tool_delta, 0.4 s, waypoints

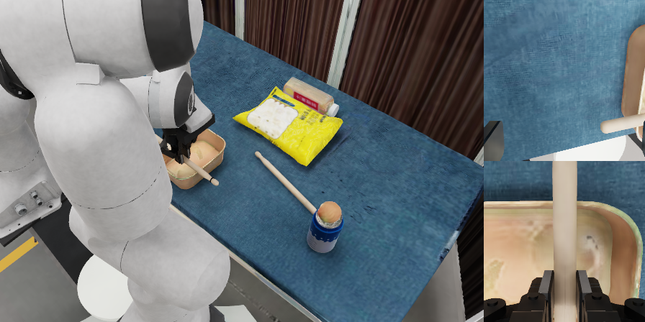R -145 814 664, 0 100 -2, -67 -1 -74, 14. L -235 724 853, 10 92 -37, 71 -33 -62, 85. Camera 889, 0 78 62, 100 0 0

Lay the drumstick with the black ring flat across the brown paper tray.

R497498502501498500520 L500500500500500500501
